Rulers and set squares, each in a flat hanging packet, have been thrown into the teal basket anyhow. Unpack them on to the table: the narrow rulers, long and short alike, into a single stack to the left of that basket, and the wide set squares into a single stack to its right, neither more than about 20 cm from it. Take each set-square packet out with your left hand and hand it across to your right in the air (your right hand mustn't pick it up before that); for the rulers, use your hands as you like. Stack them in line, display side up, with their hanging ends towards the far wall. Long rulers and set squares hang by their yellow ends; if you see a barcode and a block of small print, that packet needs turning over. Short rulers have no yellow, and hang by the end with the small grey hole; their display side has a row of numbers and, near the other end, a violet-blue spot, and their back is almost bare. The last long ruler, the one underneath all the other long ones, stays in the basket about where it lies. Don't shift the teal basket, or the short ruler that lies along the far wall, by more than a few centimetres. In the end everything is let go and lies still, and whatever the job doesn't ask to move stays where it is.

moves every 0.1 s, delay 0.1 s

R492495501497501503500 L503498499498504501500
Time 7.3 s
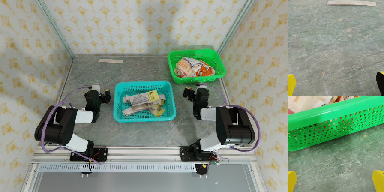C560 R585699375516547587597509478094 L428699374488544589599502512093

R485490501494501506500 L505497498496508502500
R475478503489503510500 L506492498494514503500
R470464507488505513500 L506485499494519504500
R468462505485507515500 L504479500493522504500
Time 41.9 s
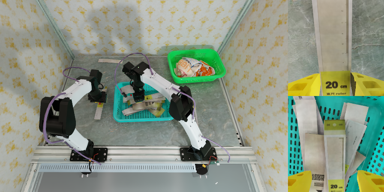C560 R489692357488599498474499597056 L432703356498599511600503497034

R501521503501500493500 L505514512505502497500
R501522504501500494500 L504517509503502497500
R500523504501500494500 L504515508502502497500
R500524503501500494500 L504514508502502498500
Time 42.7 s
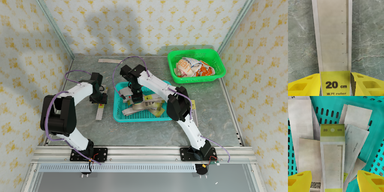C560 R488696358491600500473498596056 L432709358498599515600502496034

R503523502499501495500 L505510506501502498500
R503521501499501495500 L505508505501502498500
R503519501499501495500 L505506506502502498500
R503518501499501495500 L505505505501502498500
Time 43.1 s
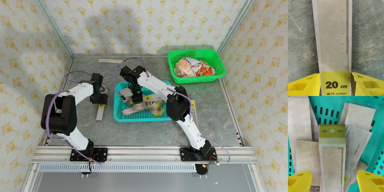C560 R488698358492600500473498596056 L432710358498599515600502496034

R503518501499501495500 L505505505501502498500
R503517501499501495500 L505504504501502498500
R503515501500501496500 L505502503
R502509501 L504501502
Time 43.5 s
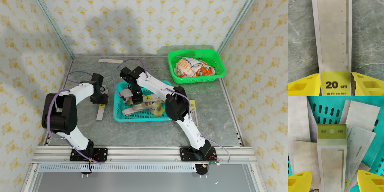C560 R488701358494600499473499596056 L433711359499599516600502495034

R501502500 L502501500
hold
hold
hold
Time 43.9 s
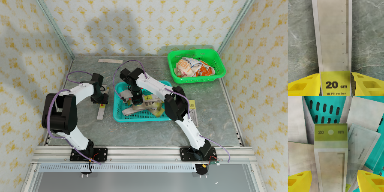C560 R489702358496600500474499596056 L433711360500599516600501495034

hold
R500497500
R500497500
R500497500
R499497500
R500497500
R499497500500500500474 L500500500499500500519
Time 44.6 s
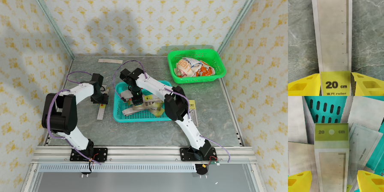C560 R489703358497600499474500596056 L433711360500599516600500495034

R499497500500500500474 L500500500500500500519
R499497500500500500486 L500500500500500500513
R500497500
R499497500
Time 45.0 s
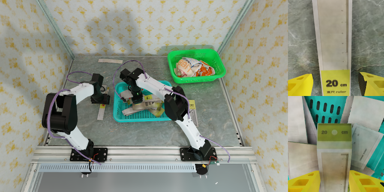C560 R489703358496600499474500596034 L433712360500599516600500495053

R500497500
R500498500499500500506
R502501499
R502502498
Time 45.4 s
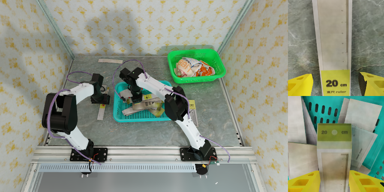C560 R488701359495600500474498596034 L433712360500599516600500495053

R502504498
R502498499499500499500
R502493499
R503478501505497497500 L500492500501500498500
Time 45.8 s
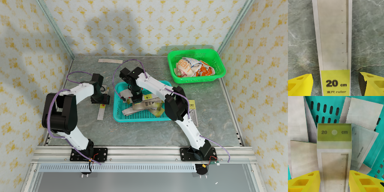C560 R489701358496600500474499596034 L433712360500599516600500495053

R504467503511494495500 L500484500501499496500
R505471502510494495500 L501484500501500496500
R508468506515494494500 L498469499506499490512
R511462512520495494500 L497455496509499485512
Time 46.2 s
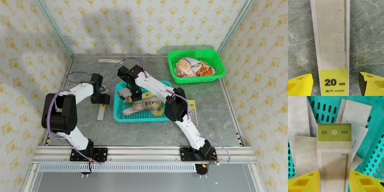C560 R488695358499600506471494596034 L434711359503599516600497495055

R514457520522500496500 L497445491513500485507
R514454523523506499500 L501447483514502487500
R512461522519508501500 L505461480510504490500
R511469523517512503500 L513468478509505493500
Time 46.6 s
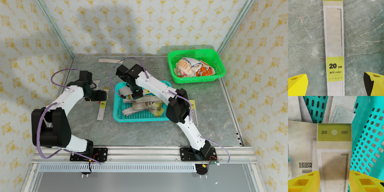C560 R491687362505598521470482594034 L432695359515594532599486495065

R510474524515515505500 L520469479510505496500
R509476524514516506500 L522471480510505497500
R509474523514518508500 L530470482511504499500
R509472525514519510500 L534474484510503499500
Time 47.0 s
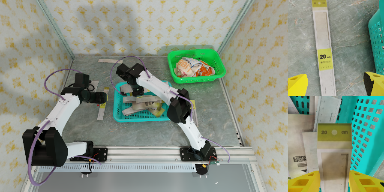C560 R494685364509596527480475595034 L436686354521588542598483487065

R509471525514519511500 L535477484509501501500
R509471525513520511500 L532478487509498502500
R509471524513520511500 L530479490510496504500
R508471523512520511500 L530479492510495504500
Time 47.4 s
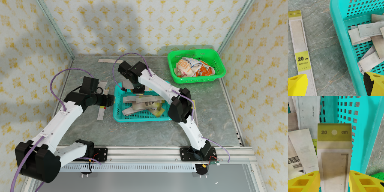C560 R496683368510594531497469595034 L451679348526584548596484476065

R508471522512520512500 L530478495511494504500
R507471521511520513500 L530475498513493504500
R508474520510520512500 L531470501515493503500
R508473518509520513500 L533466505516493503500
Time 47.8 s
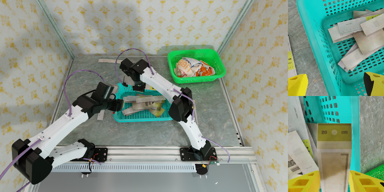C560 R498681372509594534515465592034 L463677342523583551595491471065

R507473517508520513500 L534466507516493503500
R508476515507520513500 L534469507516493503500
R507477513506520513500 L534470506516493504500
R507480510504520513500 L534470506517493504500
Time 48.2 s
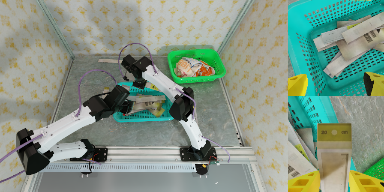C560 R499678375508593536534464587034 L476672340521578559595499467065

R506480508503519514500 L533470506517493504500
R505481507503520515500 L532472507518494508500
R506483505502521515500 L530474508518494510500
R505482504502518514500 L523477508516494509500
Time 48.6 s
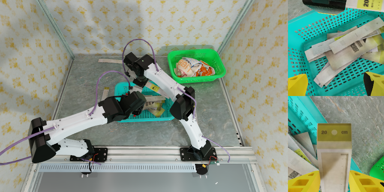C560 R500677376506594535552467579034 L490667340517572567593510466065

R505480503502520515500 L512483512515494510500
R506478502501522517500 L504487516515494510500
R506477501501524518500 L500487514513495508500
R507477500501525519500 L500486510510496505500
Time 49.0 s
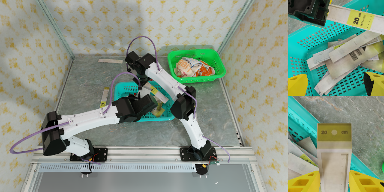C560 R501677376503595532569475568034 L496667342508567574592523469065

R506478499501526519500 L501483507509497501500
R504479500502526520500 L502482506507498499500
R501478502503527521500 L502484505507498499500
R500478504504527521500 L502484505506498499500
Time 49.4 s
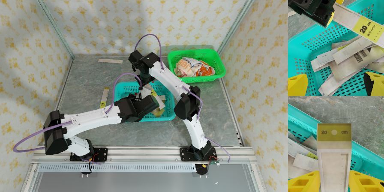C560 R503675373500596528585486551034 L495667343505565576592527470065

R498476507505528521500 L502486504506498499500
R498477507505528521500 L501490503504499499500
R498477508505528521500 L500496502
R499477507505528520500
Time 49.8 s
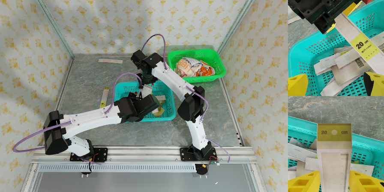C560 R504674372495596527596498527034 L496663344505561579592528473065

R499476509506528520500
R499475509507529520500
R500475510507529519500
R501474511507529518500
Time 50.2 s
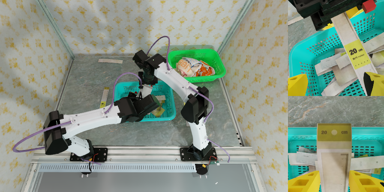C560 R504673371491595528600509502034 L495663344504561579592528473065

R501474512507526516500
R502476512507524513500
R503478512507517510500
R503479512508511508500
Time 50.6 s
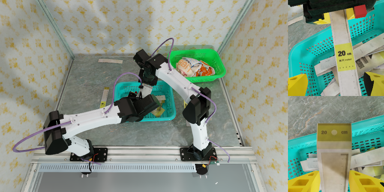C560 R504671371489595530596518479034 L496663344505561579592528473065

R503479512509507506500
R503479512509505505500
R503479512509504505500
R503479512509503505500
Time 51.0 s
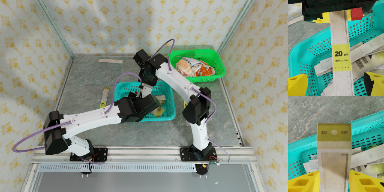C560 R504671371489595531594520473034 L496663344505561579592528473065

R503481510508502504500
R502487508506502503500
R500496504503501501500
R499504502
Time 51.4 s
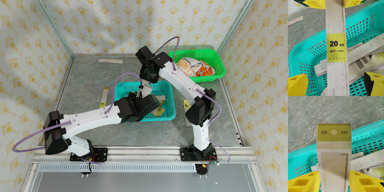C560 R505665374486591539593526473034 L496663344505561579592528473065

R499506500
R499504500
R499503500
R499503500
R499503500
R499503500
R499503500
R499503500
R499503500
R499503500
R499503500
